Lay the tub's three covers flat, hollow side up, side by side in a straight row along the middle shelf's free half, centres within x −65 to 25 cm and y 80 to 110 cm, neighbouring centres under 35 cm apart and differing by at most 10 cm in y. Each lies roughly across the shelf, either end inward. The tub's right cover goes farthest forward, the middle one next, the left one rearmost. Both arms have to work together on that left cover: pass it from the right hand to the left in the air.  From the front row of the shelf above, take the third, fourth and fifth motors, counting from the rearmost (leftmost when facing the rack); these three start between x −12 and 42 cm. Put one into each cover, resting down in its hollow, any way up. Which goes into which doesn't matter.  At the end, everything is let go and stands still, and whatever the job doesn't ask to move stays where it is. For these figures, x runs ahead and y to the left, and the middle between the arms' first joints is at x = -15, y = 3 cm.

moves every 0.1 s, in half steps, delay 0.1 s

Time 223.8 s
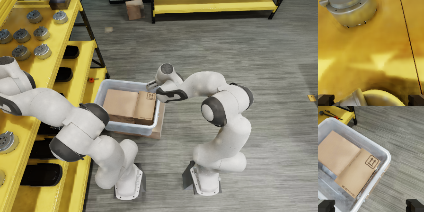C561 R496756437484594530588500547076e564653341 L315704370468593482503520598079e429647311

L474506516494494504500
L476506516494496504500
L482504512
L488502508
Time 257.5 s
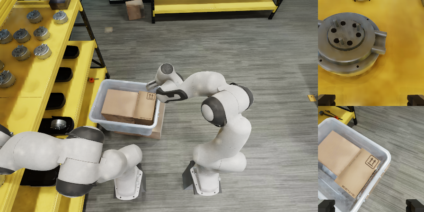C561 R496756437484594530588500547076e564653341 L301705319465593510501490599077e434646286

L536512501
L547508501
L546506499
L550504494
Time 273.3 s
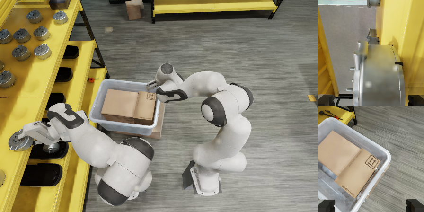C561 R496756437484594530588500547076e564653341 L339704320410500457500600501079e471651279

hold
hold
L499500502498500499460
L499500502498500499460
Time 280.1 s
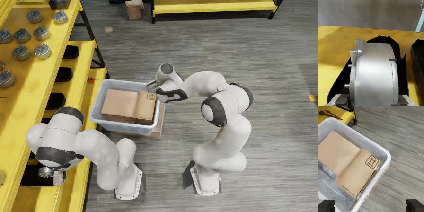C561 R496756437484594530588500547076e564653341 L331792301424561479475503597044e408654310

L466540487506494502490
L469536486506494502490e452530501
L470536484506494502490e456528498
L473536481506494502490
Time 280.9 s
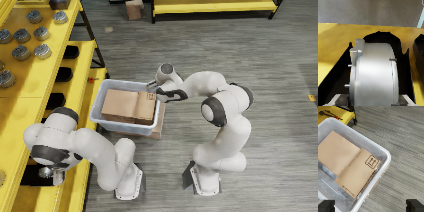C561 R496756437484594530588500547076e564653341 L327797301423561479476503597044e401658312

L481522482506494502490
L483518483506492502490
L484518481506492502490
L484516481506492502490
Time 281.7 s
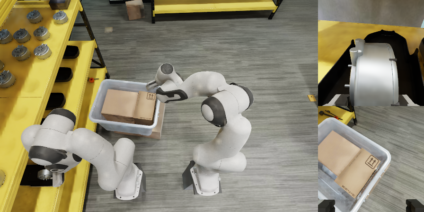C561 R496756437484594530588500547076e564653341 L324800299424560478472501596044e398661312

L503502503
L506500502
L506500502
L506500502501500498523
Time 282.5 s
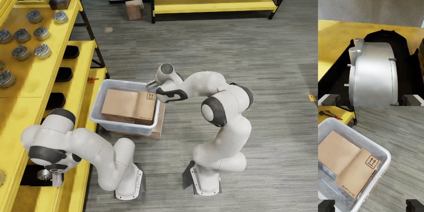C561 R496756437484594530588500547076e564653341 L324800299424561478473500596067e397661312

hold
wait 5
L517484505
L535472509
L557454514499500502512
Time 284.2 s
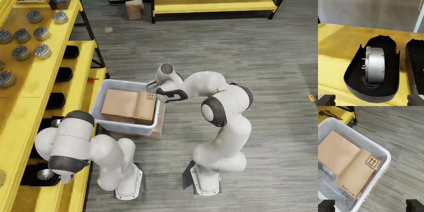C561 R496756437484594530588500547076e564653341 L347781303423561481474499597077e426647301

L520488493
L513498490494496498500
L510500491494496498500
L507500492
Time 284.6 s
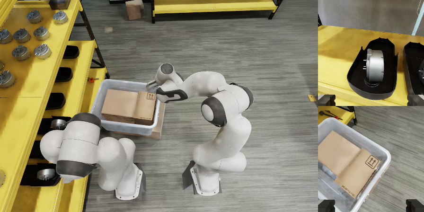C561 R496756437484594530588500547076e564653341 L349780302424561480474499596077e431645299

L506498496
L503496499
L502496501
L499494502
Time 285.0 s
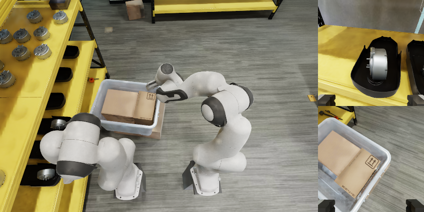C561 R496756437484594530588500547076e564653341 L350780301424562478473501596077e431645298

L499494502
L499496502
hold
hold
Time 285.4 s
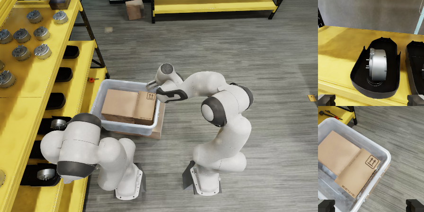C561 R496756437484594530588500547076e564653341 L350779302424561478473501596077e432645298

hold
hold
hold
hold
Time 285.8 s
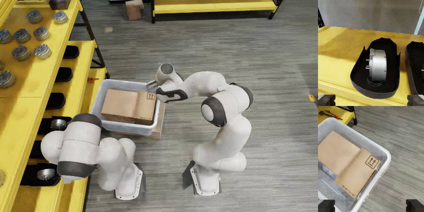C561 R496756437484594530588500547076e564653341 L350779302424561478473500596077e432645298

hold
hold
hold
hold
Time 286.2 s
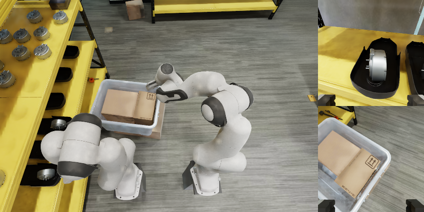C561 R496756437484594530588500547076e564653341 L350779302424561478473500596077e432645298

hold
hold
hold
hold
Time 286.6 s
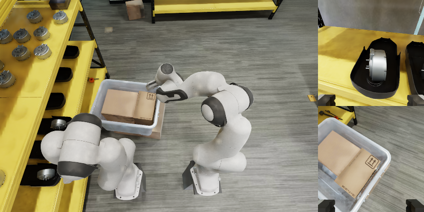C561 R496756437484594530588500547076e564653341 L350779302424561478473500596077e432645298

done
